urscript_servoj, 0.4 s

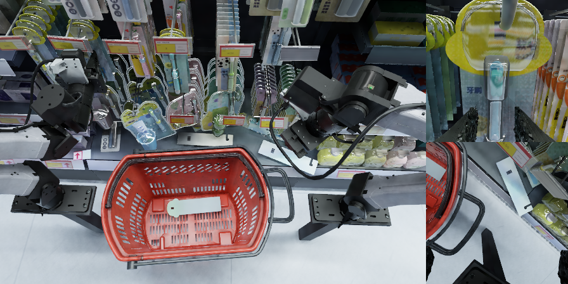R joints 60 66 65 -78 13 18, 133 -241 603, 28 5 -96, 63 -77 14, 94. L joints -38 65 12 61 -40 4, 307 296 648, 100 2 10, 2 -100 3, 31. Camera -206 -25 1222, 45 0 -90, 3 -100 2
servoj([1.0482, 1.1523, 1.1360, -1.3586, 0.2261, 0.3146]) # right
rq_move(0) # right
servoj([-0.6581, 1.1298, 0.2060, 1.0647, -0.6909, 0.0658]) # left
rq_move(171) # left

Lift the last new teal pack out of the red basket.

servoj([1.1765, 1.3227, 1.1141, -1.2301, 0.2488, 0.3305]) # right
servoj([-0.6641, 1.1424, 0.1642, 1.1099, -0.6771, 0.0854]) # left
rq_move(169) # left
